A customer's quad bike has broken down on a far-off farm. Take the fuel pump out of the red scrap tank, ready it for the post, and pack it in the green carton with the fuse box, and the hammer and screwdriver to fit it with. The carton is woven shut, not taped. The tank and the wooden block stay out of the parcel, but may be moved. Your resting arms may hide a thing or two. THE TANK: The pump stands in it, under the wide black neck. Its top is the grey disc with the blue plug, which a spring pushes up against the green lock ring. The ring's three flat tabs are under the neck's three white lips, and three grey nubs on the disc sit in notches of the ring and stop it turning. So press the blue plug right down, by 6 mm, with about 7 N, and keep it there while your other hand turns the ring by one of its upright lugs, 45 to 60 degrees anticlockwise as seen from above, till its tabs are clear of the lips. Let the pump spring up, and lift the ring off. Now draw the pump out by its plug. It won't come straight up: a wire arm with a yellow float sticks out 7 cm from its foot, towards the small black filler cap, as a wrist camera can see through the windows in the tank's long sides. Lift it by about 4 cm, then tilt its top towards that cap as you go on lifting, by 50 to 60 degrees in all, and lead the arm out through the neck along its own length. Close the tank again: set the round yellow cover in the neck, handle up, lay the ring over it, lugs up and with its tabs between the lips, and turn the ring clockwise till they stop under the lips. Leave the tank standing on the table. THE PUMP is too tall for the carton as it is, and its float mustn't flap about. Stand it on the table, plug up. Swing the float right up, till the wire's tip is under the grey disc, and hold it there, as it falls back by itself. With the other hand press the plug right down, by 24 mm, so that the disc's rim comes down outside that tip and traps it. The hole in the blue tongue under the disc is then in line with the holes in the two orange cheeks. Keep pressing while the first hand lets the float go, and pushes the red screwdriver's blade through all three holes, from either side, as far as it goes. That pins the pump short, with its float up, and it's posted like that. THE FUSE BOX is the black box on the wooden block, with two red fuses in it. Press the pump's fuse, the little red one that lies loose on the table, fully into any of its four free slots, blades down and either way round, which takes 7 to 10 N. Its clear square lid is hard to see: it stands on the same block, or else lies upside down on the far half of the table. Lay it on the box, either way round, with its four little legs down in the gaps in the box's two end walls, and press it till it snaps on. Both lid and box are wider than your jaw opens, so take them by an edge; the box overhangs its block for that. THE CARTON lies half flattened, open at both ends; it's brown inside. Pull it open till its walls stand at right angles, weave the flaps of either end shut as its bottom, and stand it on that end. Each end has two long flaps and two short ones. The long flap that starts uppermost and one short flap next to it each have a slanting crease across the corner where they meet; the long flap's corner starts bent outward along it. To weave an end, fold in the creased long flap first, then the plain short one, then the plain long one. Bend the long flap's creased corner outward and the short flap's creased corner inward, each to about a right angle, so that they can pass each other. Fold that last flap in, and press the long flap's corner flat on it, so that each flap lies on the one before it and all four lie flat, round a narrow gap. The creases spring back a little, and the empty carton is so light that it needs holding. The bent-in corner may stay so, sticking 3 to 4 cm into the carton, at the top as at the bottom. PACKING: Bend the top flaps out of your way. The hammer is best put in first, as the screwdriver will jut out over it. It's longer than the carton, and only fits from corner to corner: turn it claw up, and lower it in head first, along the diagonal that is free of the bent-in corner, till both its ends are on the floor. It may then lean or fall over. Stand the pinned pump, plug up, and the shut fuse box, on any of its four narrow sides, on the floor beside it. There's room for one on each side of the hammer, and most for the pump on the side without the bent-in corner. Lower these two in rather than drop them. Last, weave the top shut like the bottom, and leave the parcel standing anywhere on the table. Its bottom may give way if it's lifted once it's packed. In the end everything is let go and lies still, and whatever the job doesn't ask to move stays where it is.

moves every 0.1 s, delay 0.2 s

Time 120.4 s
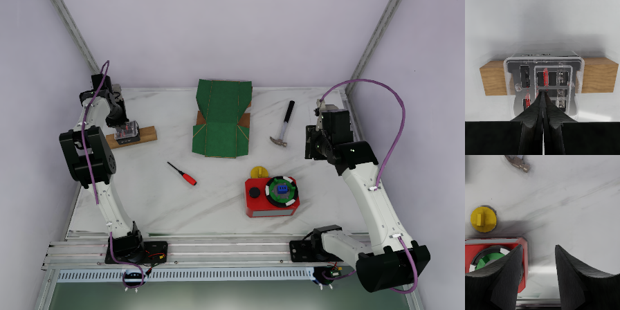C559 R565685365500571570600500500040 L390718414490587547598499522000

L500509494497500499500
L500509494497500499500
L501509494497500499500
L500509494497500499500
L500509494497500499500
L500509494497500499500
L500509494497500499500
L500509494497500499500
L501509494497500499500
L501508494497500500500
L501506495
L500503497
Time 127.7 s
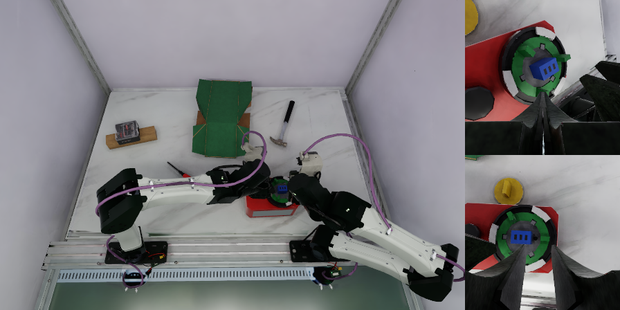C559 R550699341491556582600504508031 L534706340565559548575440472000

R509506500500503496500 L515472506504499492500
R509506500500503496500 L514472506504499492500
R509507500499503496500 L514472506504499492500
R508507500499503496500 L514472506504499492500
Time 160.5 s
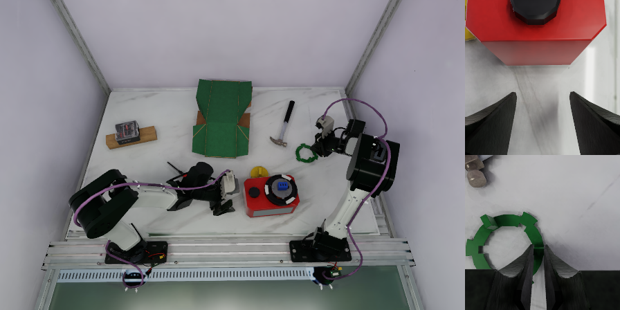C559 R583737402446556562576503564013 L502730338586550506508498400064

R504507496 L502495502
R504507496498501498490 L502496502
R504507497497502498490 L502497502
R504507497497502498490 L502497502
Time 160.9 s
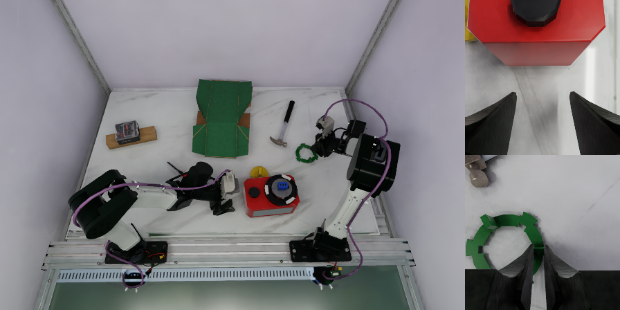C559 R582737402444555562576503565013 L502730339587550506508499400064

R504508497497502498490 L502497502
R504508497497502498490 L502497502
R503506497498501498514 L510502504
R502504498499501499506 L519506506501499500500
R501502499499500500523 L524508507
R499496502500500500514 L523512506
R500487501499501500512 L519510504499497501500
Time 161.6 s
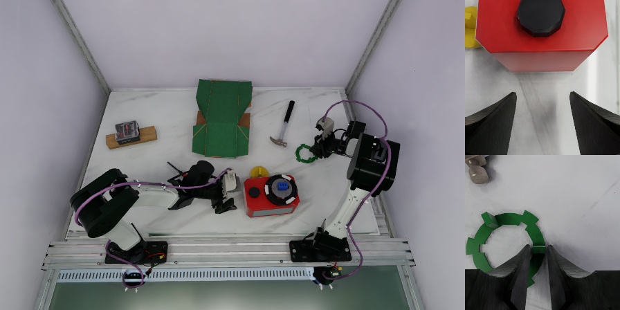C559 R583738401444555562575502566023 L505729340587548507508500400064

R502478500498502499500 L517507505499496501500
R503470499497502499500 L519506505498496501500
R504461498496503498500 L522507505498496502500
R505462501499503498500 L527508505498496502500
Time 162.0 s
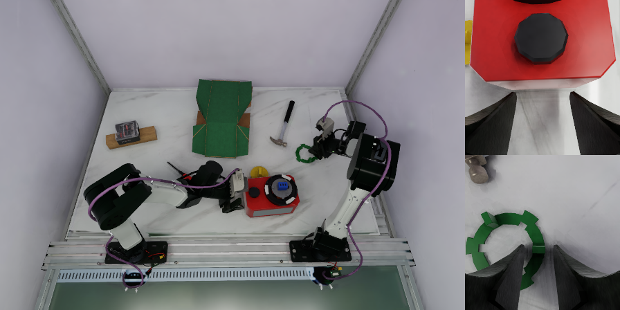C559 R583738401444556561575503566036 L511730341588548506507501400064

R505463507502502497500 L534505504499497501500
R505468509504502497500 L540501505
R505472510504502497500 L543499505
R505473511505502497500 L543498506
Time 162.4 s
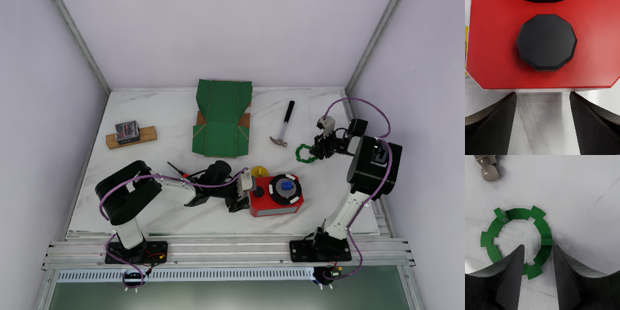C559 R582735398444559558576507565036 L517732342586551507508500400064

R505472512505501497500 L543497506500498498500
R505472512505501497500 L543497506500498497500
R505472512505501497500 L544497505500498498500
R505472513506501497500 L544497505500497497500
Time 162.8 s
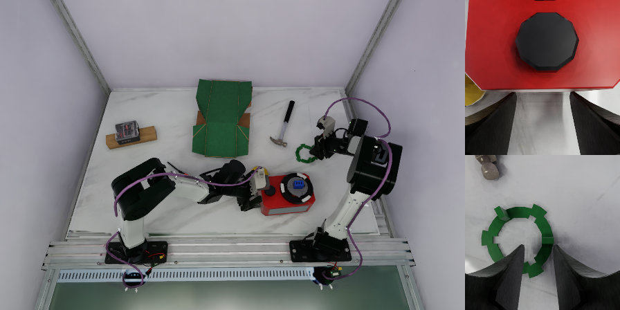C559 R582736398444560558576508565036 L527733344586551507508500400064

R505472513506501497500 L544497505500497497500
R505472513506501497500 L544498504500497497500
R505472513506501497500 L544498504500497498500
R505472513506501497500 L542498504501498497500
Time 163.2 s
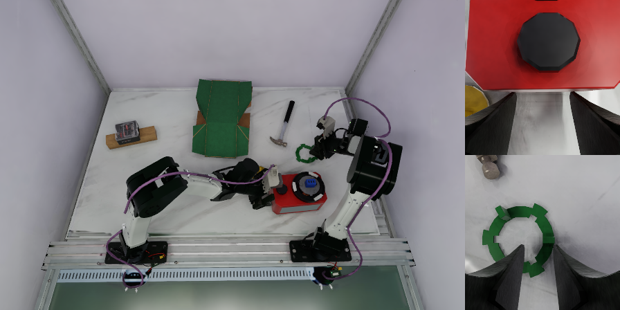C559 R582736398444560558576508565036 L537733345585551506508499400064

R505472513506501497500 L538497503501498497500
R505472513506501497500 L533498502501498497500
R504473512506501497500 L525498501500497498500
R502480508505501498500 L523499501500497497500
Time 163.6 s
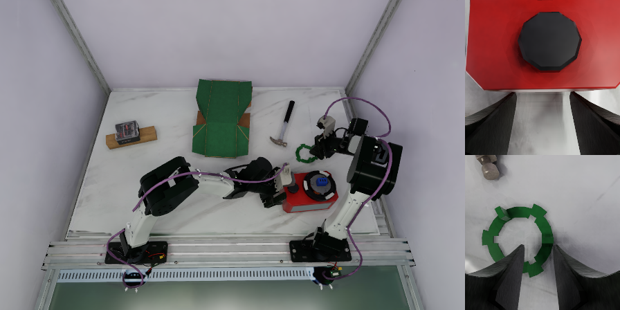C559 R583734398445560558576507565036 L547733346585552506508500400064

R500491503 L521499500500497497500
L522499500500498497500
R499503499 L523499501501498497500
R498503499 L523499500501498497500
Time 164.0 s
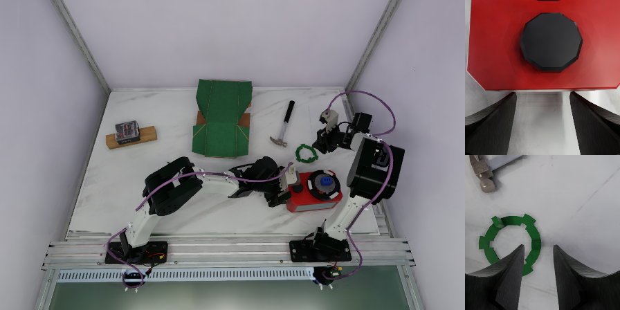C559 R584728401447557562576501565036 L550733347585552506508499400064

R498503499 L523499500501498497500
R498503499 L521499499501498497500
R499503499 L518500499501498497500
R499503499 L515499499501498497500
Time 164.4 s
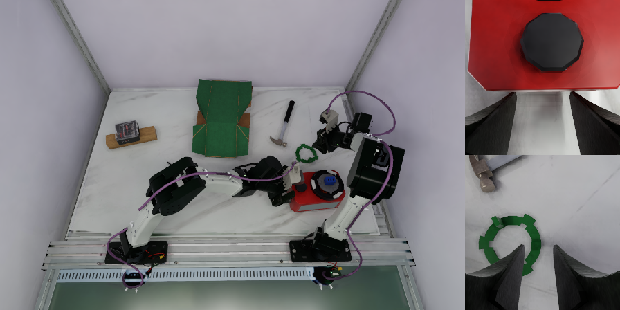C559 R584728401447558562576501565036 L553733348585552506508499400064

R499503499 L513499499501498497500
R498502499 L513499499501498497500
R498503499 L513499498501498497500
R499503499 L513499498501498497500
R499503499 L513499498501498497500
R499502499 L513499499501498497500
R499502499 L513500498501498497500
R499502499 L513500498500498497500
R499503499 L513500498501498497500
R499502499 L513499499501498497500
R499503499 L513499499501498497500
R499503499 L513500498501498497500
R499502499 L513500498501498497500
R499502499 L513499498501498497500
R499503499 L513499499501498497500
R499503499 L513499498501498497500
R499503499 L513500499501498497500
R499502499 L513500499501498497500
R499502499 L513500498501498497500
R499502499 L513499499501498497500
R499502499 L513499498501498497500
R499502499 L513500498501498497500
R499502499 L513500498501498497500
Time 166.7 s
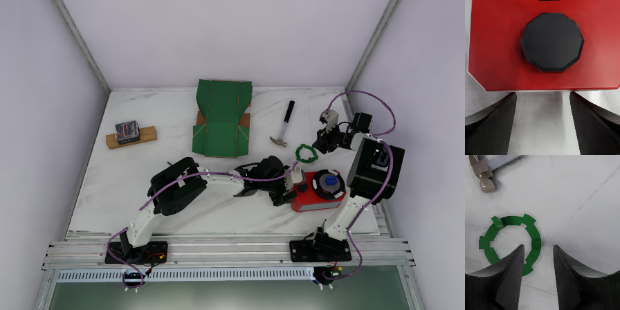C559 R584728401447558562576501565036 L554733348585552507508499400064

R503483483495507499500 L496490498500499498500
R506463466491514498500 L479480497
R506447447489521496505 L456471498499495500500
R505441435488524496505 L438463499499491502500
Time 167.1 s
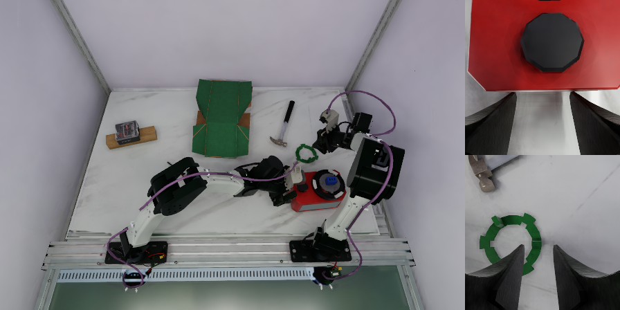C559 R584727400449559562578502562036 L554733347585552507508499400064

R504455425485526497506 L425459508498481503495
R503473418481528499500 L415466514497472505495
R501491412478529501500 L406479515494466509491
R499497410479529502500 L402487515492462510495
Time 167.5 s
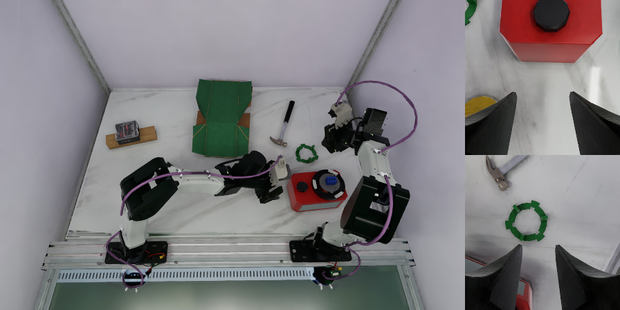C559 R586702385467562571589496545042 L538718347586550513515500401061

R498502412481528501500 L400490516490460511492
R498505415483527501500 L397492515490459511495
R499512439484520502500 L395494514489459512492
R501517462486513503500 L394497511489459512495
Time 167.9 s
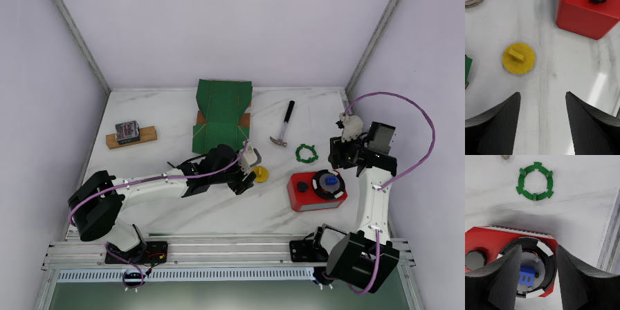C559 R585694362486569571598497521042 L512705352577552537545498410053

R502520482487507503500 L393500509487459512493
R503519491490504503500 L392502507487460512500
R502515494493503502500 L392502506486460512500
R502511495495502501500 L395497505486461511500
